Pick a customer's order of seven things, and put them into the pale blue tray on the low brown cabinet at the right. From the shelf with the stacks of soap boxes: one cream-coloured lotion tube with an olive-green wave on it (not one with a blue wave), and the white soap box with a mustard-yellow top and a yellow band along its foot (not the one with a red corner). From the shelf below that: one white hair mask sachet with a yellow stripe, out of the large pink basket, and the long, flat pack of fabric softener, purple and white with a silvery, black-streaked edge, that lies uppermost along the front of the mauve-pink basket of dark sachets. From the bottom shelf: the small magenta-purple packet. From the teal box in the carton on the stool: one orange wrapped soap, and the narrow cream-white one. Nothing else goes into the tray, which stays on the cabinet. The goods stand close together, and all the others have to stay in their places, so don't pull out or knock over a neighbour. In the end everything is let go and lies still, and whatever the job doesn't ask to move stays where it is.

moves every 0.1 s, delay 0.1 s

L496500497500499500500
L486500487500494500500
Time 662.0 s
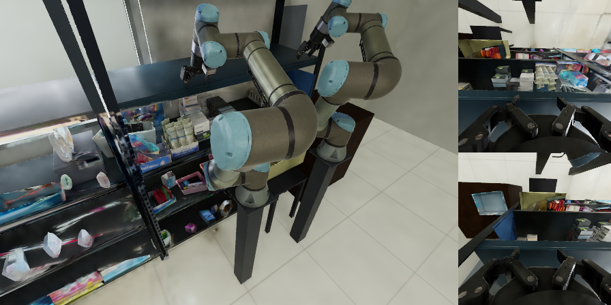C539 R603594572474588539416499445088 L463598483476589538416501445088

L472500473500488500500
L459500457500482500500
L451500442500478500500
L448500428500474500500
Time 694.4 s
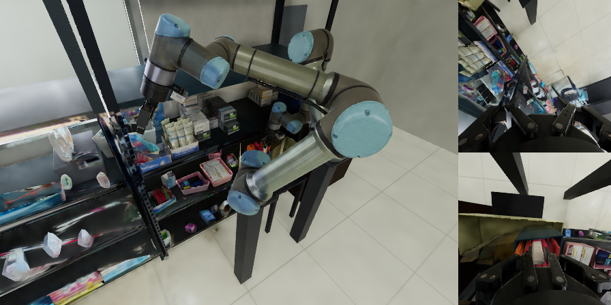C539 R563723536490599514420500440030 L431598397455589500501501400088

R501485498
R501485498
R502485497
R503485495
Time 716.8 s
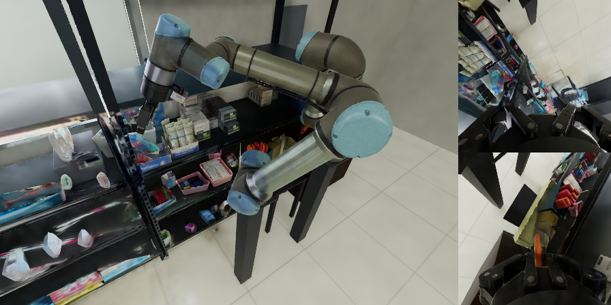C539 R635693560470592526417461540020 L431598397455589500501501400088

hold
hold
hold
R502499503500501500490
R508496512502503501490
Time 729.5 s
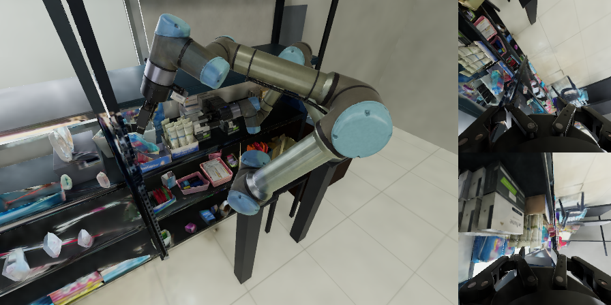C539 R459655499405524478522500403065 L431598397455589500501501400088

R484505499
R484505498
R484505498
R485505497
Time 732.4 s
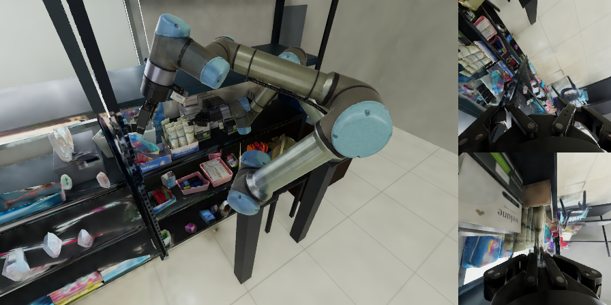C539 R446654497405525478522499402008 L431598397455589500501501400088

R502484498
R503485497
R503485497
R504485496
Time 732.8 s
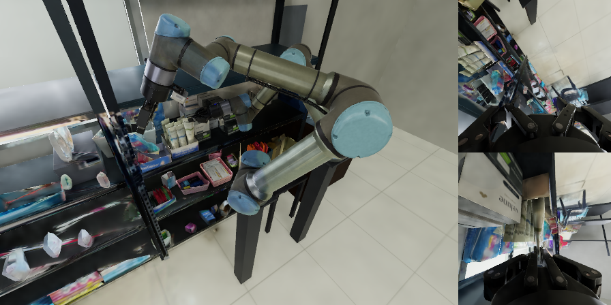C539 R447649497405524479522499402008 L431598397455589500501501400088

R504485496
R504485495
R503486495
R506488493
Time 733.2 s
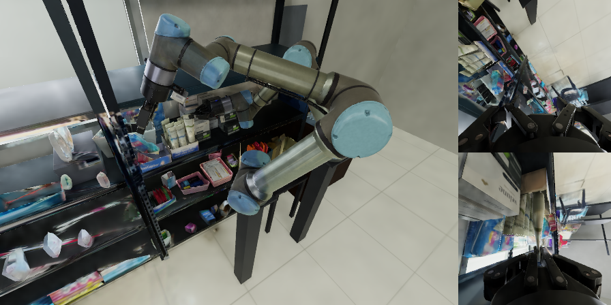C539 R449643496405524479522499402008 L431598397455589500501501400088

R508490492
R510494490
R509496491
R508499492
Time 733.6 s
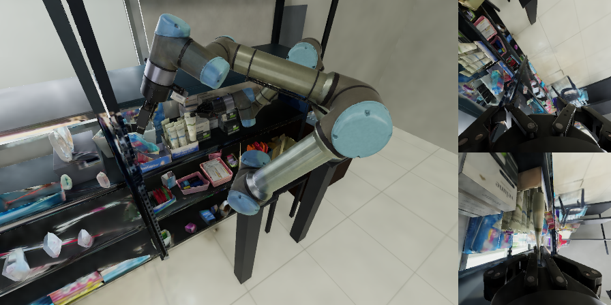C539 R451640493405525479522499402008 L431598397455589500501501400088

R507498493
R506498493
R506497493
R505498494
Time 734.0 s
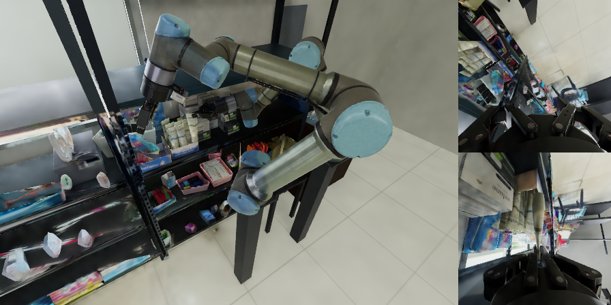C539 R454639491405525479522499402008 L431598397455589500501501400088

R507495493
R508492492
R510489491
R509489492
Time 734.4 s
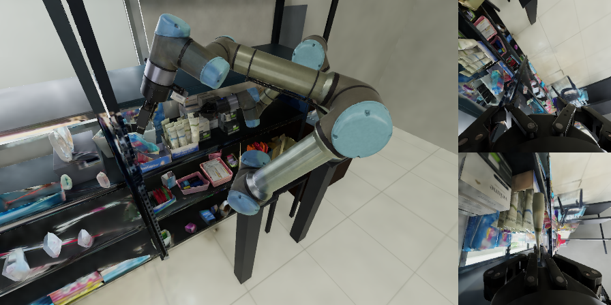C539 R456637489405524479522500402008 L431598397455589500501501400088

R506494495
R502497497
hold
hold
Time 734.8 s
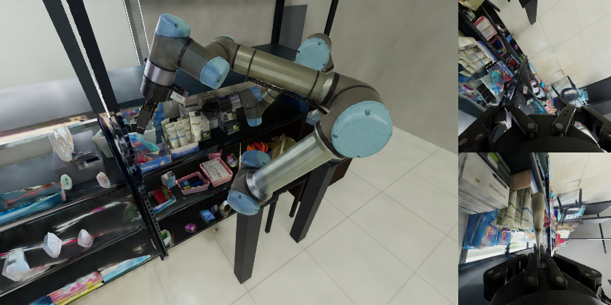C539 R458635487405525478522499402008 L431598397455589500501501400088

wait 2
R505502504499501499493
R518506517497505494493
R539513535494509488493
R562521547491513482493
R583531549487516479493
R599540541484518476493
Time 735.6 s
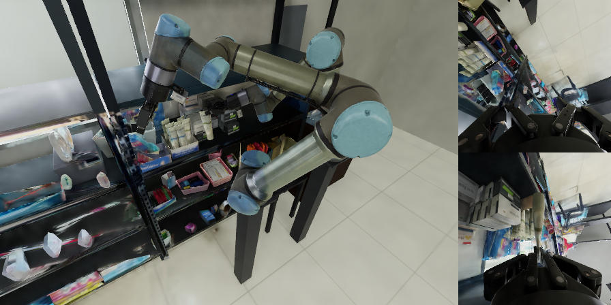C539 R474641499409538487510489401008 L431598397455589500501501400088

R608549528482519476493
R610554512481519477493
R603556497481518480493
R589552487483516483493
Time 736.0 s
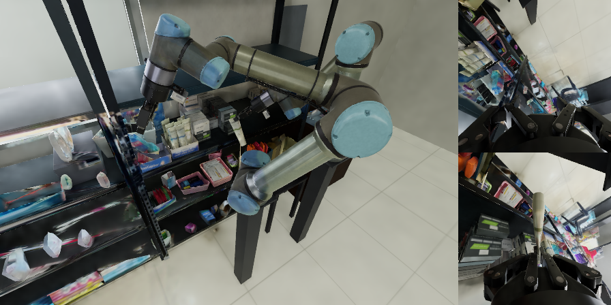C539 R512659508422562495480468407008 L431598397455589500501501400088

R567543483486512487493
R541528487491508492493
R518512494496504497493
R505503499
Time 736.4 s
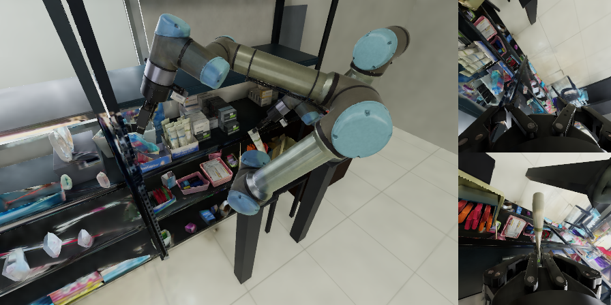C539 R535672503431572495462458417008 L431598397455589500501501400088

hold
hold
hold
R501501506499501499493
R505504522499506497493
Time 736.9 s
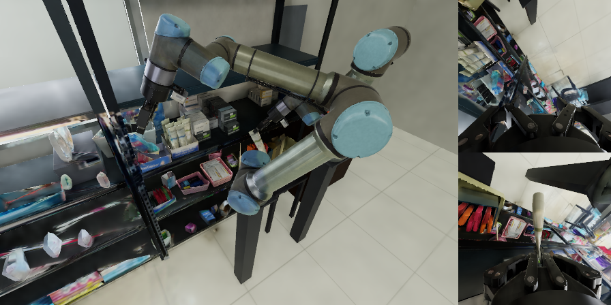C539 R535673503431573496461458418008 L431598397455589500501501400088

R513507547499512494493
R524511572499519491493
R539512591497524488493
R555513602496529485493
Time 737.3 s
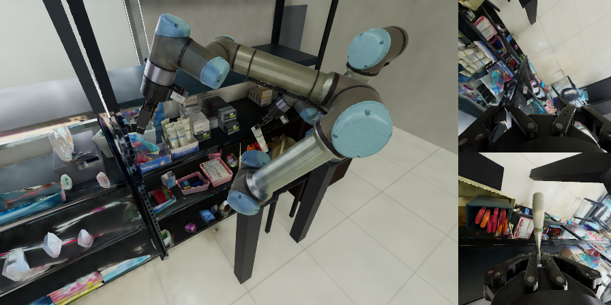C539 R541676521438578505445461426008 L431598397455589500501501400088

R575513605494532483493
R593512601493534483493
R610509592491535483493
R622505577489535483493
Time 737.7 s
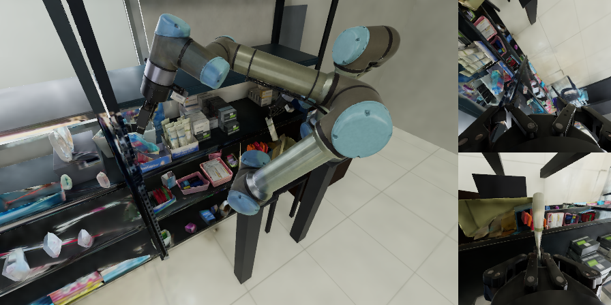C539 R569680558460590519414471458008 L431598397455589500501501400088

R629501558487535484493
R631499538486533485493
R626495520487531487493
R615493504487527489493
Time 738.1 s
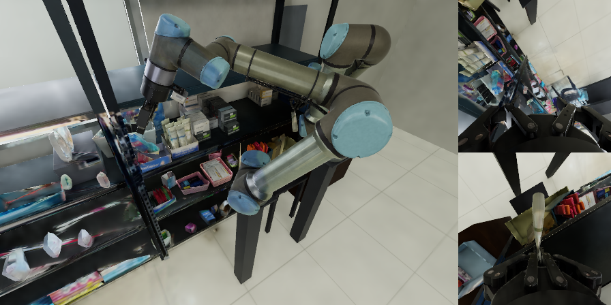C539 R615681578487598515401487502008 L431598397455589500501501400088

R600491493488524492493
R582490488489520494493
R560492487491515496493
R537494490495509497493
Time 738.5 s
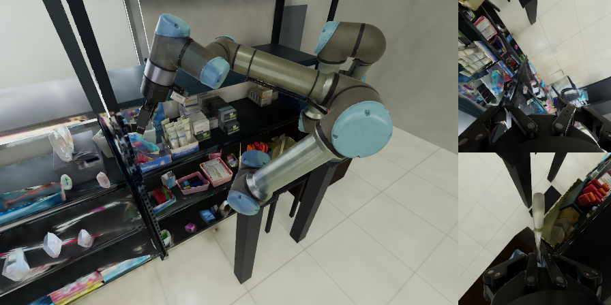C539 R649678577500600502405499531008 L431598397455589500501501400088

R516498495498504499493
R504499499
hold
hold
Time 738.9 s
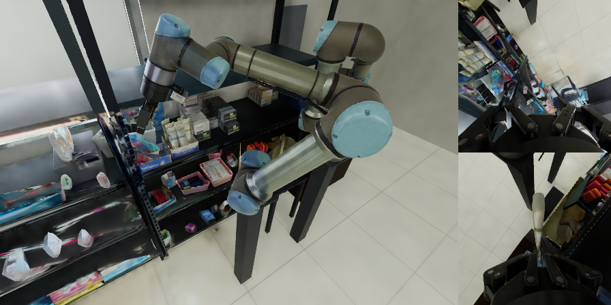C539 R656677575502600499407502537008 L431598397455589500501501400088

hold
R503499505500501500493
R511496521500505500493
R524494544500510500493
R536495567500515501493
R545501583500519501493
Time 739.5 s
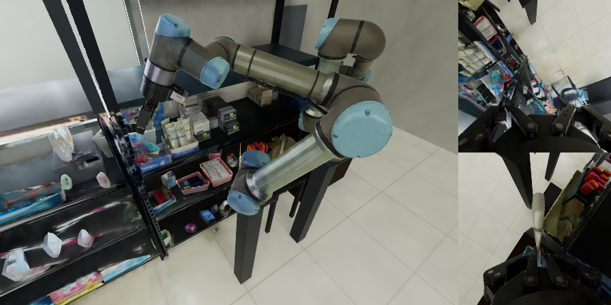C539 R661676585502600499410502544008 L431598397455589500501501400088

R550510592500521501493
R553521595500523501493
R551531592500522501493
R547538585500521501493
